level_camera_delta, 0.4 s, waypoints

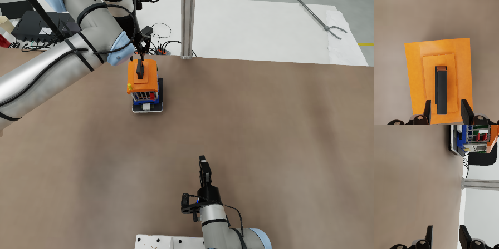R 77 628 118, -9 37 92, -5 -93 37, 36. L -178 473 484, 0 100 0, 100 0 2, 40. Camera 725, 3 92 40, 100 -3 0

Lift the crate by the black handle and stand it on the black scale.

done
